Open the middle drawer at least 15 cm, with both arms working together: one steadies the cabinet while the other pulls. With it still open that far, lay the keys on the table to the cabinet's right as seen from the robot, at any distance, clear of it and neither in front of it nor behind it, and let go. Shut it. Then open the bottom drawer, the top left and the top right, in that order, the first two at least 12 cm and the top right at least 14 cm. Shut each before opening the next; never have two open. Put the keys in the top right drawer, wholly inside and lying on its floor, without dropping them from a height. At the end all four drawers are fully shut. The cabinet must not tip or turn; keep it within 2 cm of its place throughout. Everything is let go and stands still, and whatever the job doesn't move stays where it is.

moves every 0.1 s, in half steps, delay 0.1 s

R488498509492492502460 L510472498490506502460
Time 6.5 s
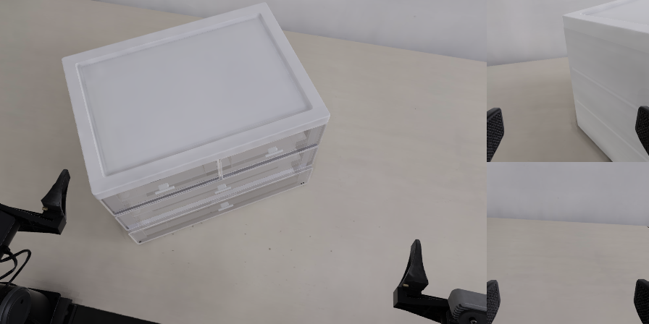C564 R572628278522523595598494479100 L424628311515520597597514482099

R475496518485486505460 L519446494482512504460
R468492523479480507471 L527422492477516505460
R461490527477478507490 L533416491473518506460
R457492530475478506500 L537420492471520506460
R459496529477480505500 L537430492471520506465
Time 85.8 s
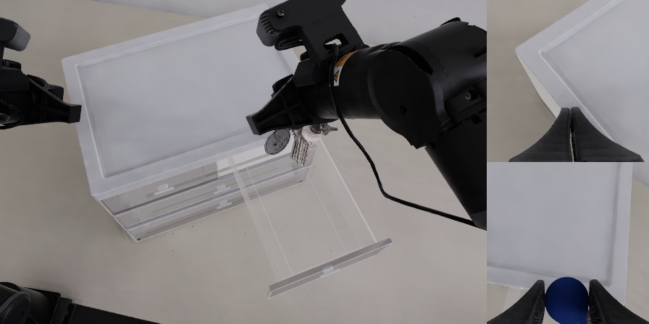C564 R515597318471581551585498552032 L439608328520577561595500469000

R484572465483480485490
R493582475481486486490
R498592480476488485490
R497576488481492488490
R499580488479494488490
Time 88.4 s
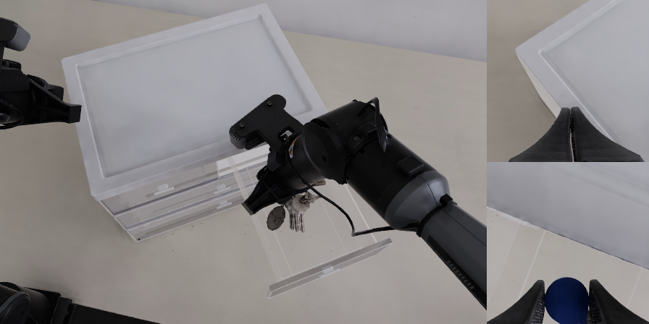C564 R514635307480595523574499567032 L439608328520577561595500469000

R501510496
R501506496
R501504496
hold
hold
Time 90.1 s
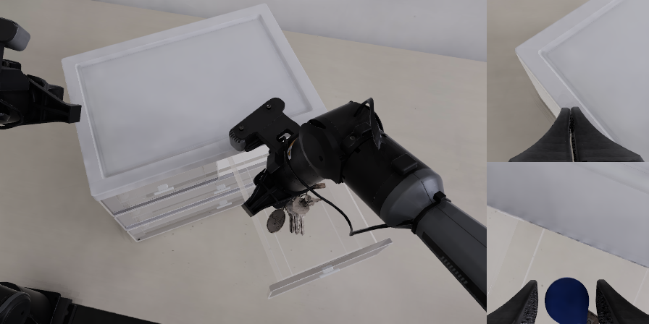C564 R514636307481596521574500567042 L439608328520577561595500469000

R518414459519510512500
R525406435528514516500
R528430432525512513500
R523458448520508506500
R517476466517506502500
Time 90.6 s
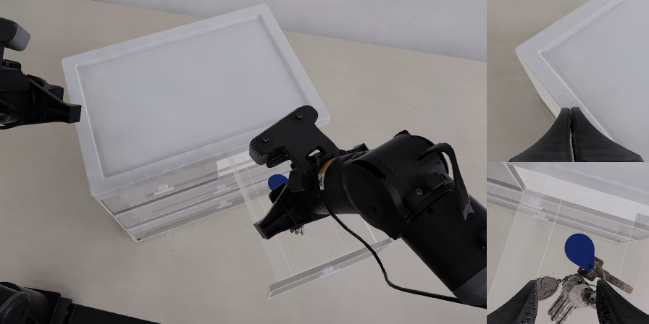C564 R518623296475591532579500561042 L439608328520577561595500469000

R513482477515504501500
R511482483513502501500
R508484488511502502500
R508484488510502500500
R508486488510502500500
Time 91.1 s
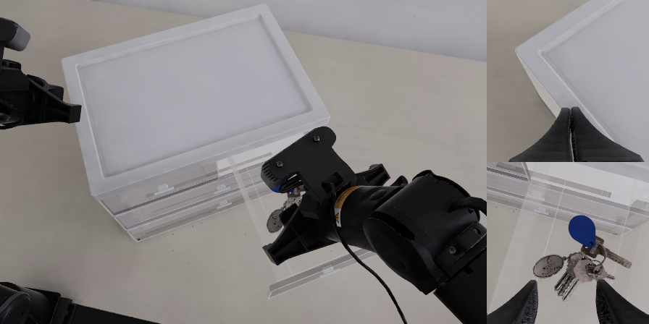C564 R520620291476589538581497559042 L439608328520577561595500469000

R508486488510500500500
R510488490508500500500
R507492494506500499500
R506494499
R504496499
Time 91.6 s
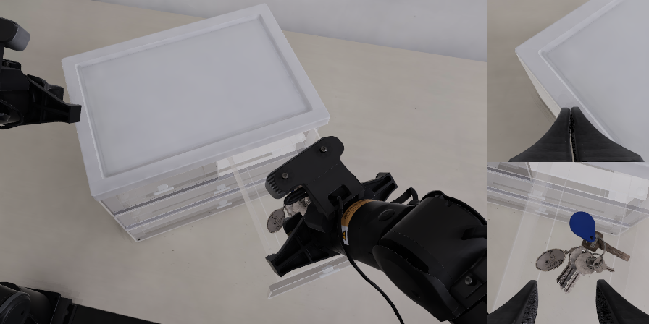C564 R521619288476588541581495558042 L439608328520577561595500469000

R504496501
R504496501
R504496501
R504496501
R502498500
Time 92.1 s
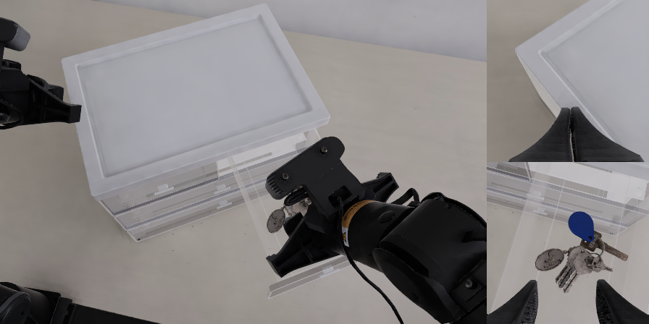C564 R521618288476587542581494558042 L439608328520577561595500469000

hold
hold
hold
hold
R515496474503508505515
R528492449506514509515
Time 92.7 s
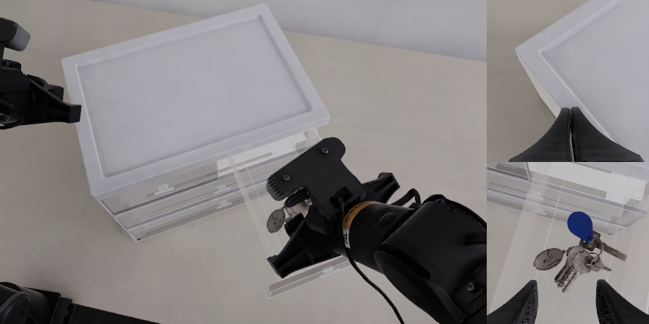C564 R521618288476587543581494558046 L439608328520577561595500469000

R532490442506516511508
R537500437509516514500
R539510434510516518500
R537516437511514520500
R533532444504518526500
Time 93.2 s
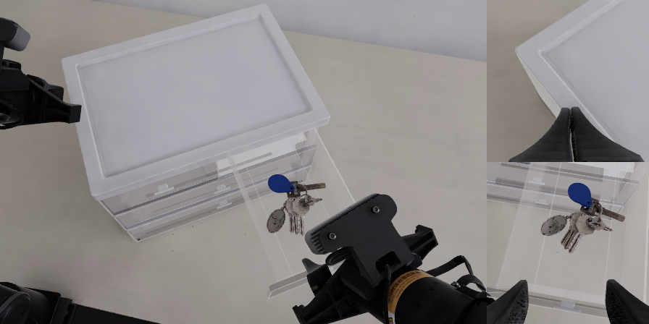C564 R528618274472581551586499550057 L439608328520577561595500469000

R528546449497520531500
R521540465495518526500
R507552494500518508500
R494562520505518493500
R493548524506514490500
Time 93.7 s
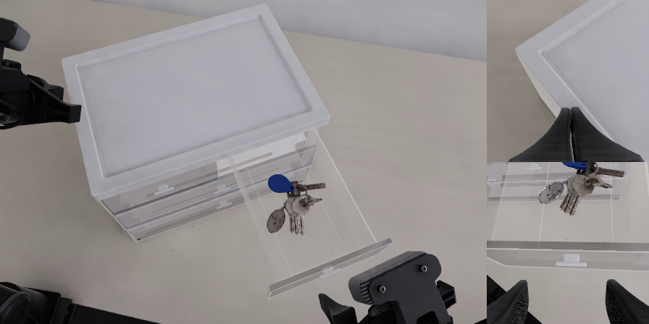C564 R532626267466577555591511540057 L439608328520577561595500469000

R487538525507508486500
R486530528508502482500
R481522535507500486500
R478512542505500493500
R474504559
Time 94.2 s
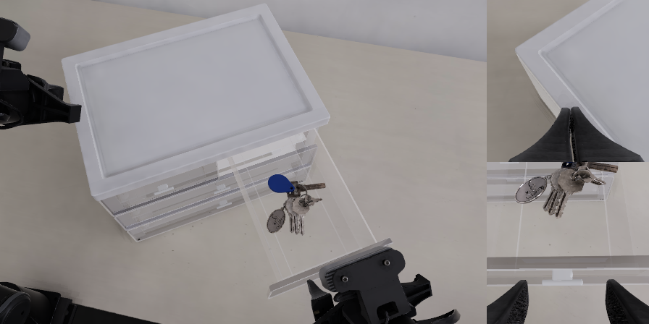C564 R531633272476577560594502535057 L439608328520577561595500469000

R467500573503496497500
R466496563
R463492567505496503500
R459492576505496505500
R461490576505496505500
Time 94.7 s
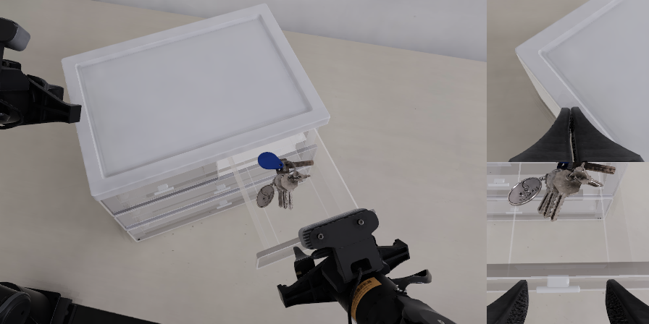C564 R527635284478576561594499534057 L439608328520577561595500469000

R460490580507496505500
R457490583507498505500
R460490578507498505500
R461488582507496505500
R464488581507496505500
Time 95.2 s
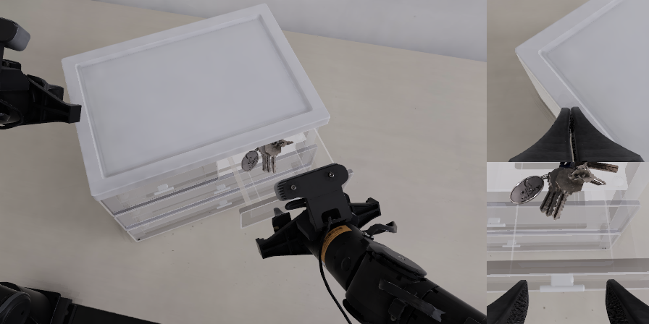C564 R521636298478575562594499534057 L439608328520577561595500469000

R466488577507496505500
R472488559505498505500
R474488551505500505500
R477488546505500505500
R479488543505498505500
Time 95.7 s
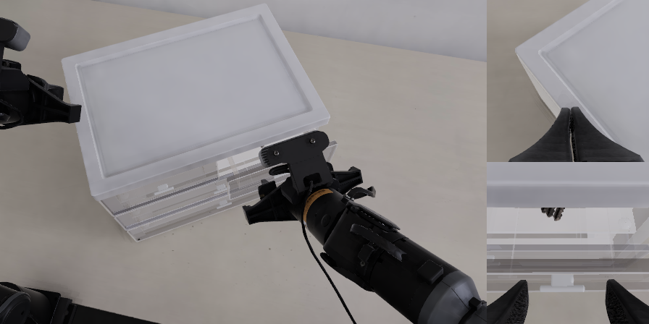C564 R516636309477574563594499535057 L439608328520577561595500469000

R480490539505498503500
R481490535505498503500
R486490528505500505500
R486490528505498505500
R486490528505498503500
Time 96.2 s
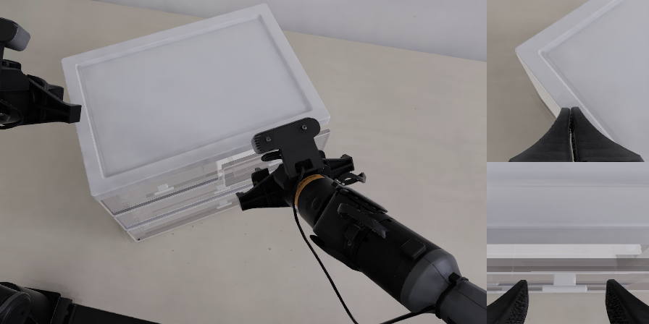C564 R514636314477574563594499535057 L439608328520577561595500469000

R484490530
R486490528
R489490523
R492490518
R493490516
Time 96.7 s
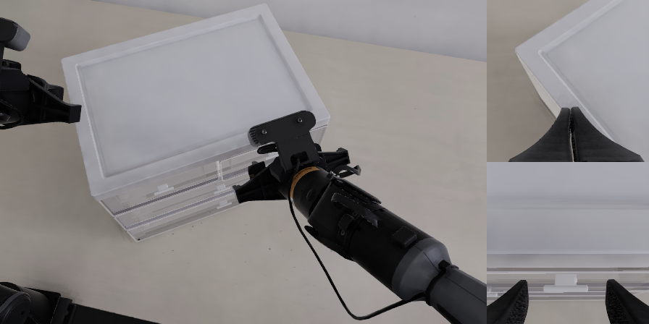C564 R513635316477574564594499535057 L439608328520577561595500469000

R493490514
R493490514
R493492514
R492492512
R493494508
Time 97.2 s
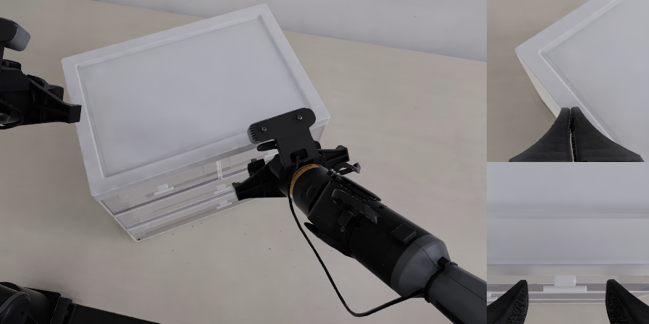C564 R513635317477573564594499535057 L439608328520577561595500469000

R495496505
R495496505
R495496503
R497496503
R497496503
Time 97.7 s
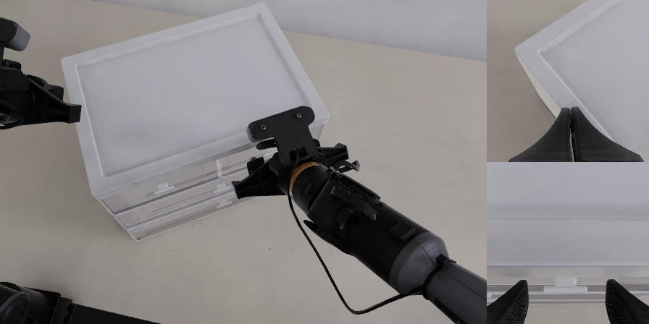C564 R513635318477573564593498536057 L439608328520577561595500469000

R496496501
R511496473 L500500500500500500540
R522496450 L500500500500500500540
R528496441 L500500500500500500540
R542510440 L500500500500500500525
R548518447495502495500 L500500500500500500511
R549522453494502493500
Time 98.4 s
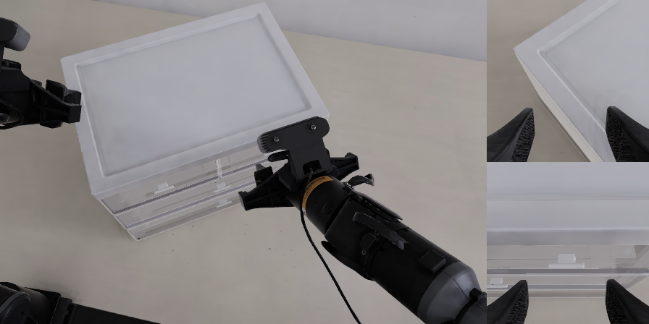C564 R515631312473569567593501536057 L439608328520577561595500469054

R544522458494502493500
R541520462494502493500
R536520468494502493500
R534520470492502493500
R532522470492502493500
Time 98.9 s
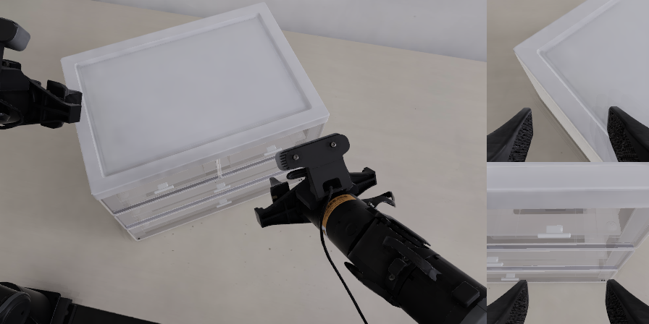C564 R520631307473569567593501536057 L439608328520577561595500469056

R532522470492502493500
R532524470492502491500
R529522473494502491500
R524524476492502491500
R522524479492502491500
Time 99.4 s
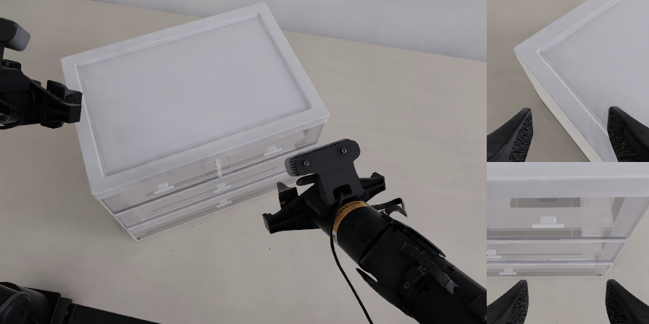C564 R522631305472569567593502536057 L439608328520577561595500469056

R520524481492502491500
R520524481492502491500
R520524481492502493500
R519520484492502493500
R512514489495502495500
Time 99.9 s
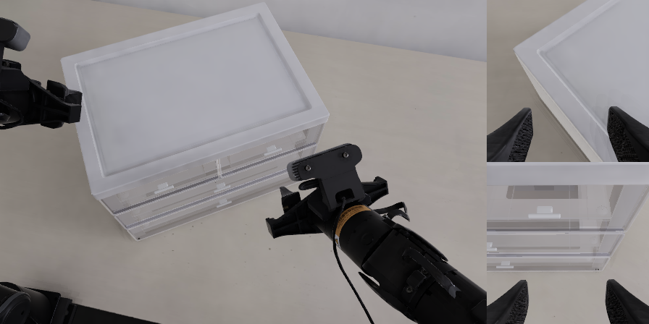C564 R524633304474571566593501536057 L439608328520577561595500469056

R507506494
hold
hold
hold
hold
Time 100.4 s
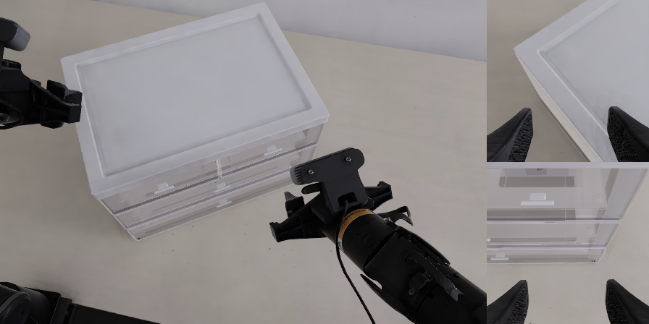C564 R525634303476572565593500536057 L439608328520577561595500469056

hold
hold
hold
hold
hold
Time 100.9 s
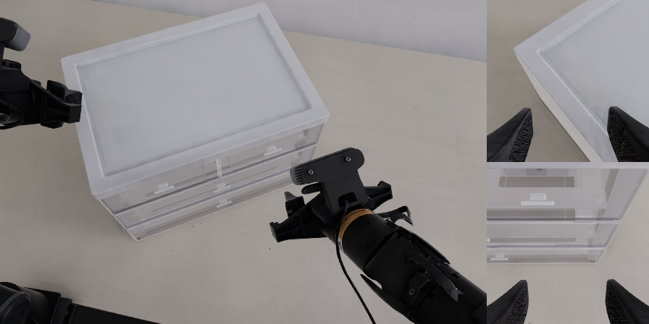C564 R525634303476572565593499536057 L439608328520577561595500469056

hold
hold
hold
hold
hold
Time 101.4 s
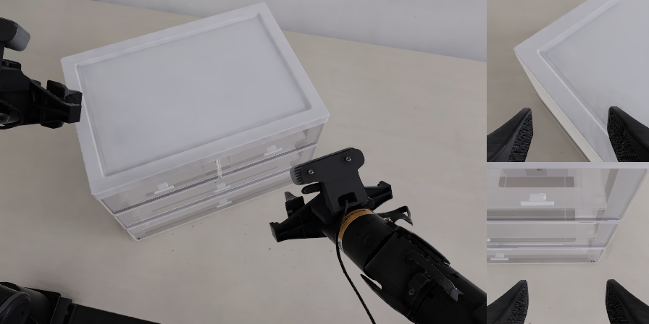C564 R525634303476572565593500536057 L439608328520577561595500469056

done
